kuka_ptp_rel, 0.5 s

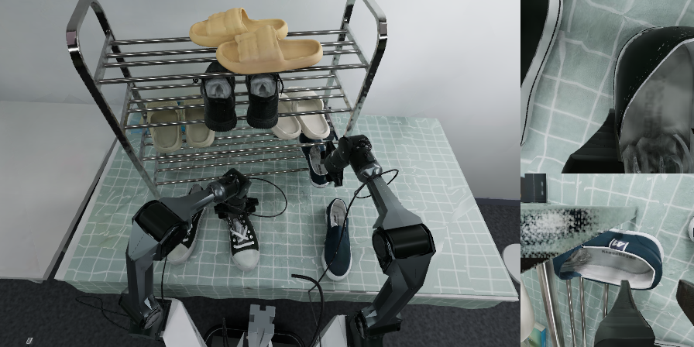R joints 14 103 -94 1 64 90, 426 -199 175, 32 8 -94, -92 -22 -33, 48. L joints -33 110 -78 5 57 -59, 316 91 37, 4 6 -100, 30 -95 -4, 73. Camera -113 10 907, 57 1 -82, 5 -100 3

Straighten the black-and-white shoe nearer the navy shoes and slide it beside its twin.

R: GRIP(48.0)
L: PTP_REL {A1 6.93, A2 -2.55, A3 3.95, A4 -3.07, A5 -2.53, A6 22.54}
L: GRIP(32.6)
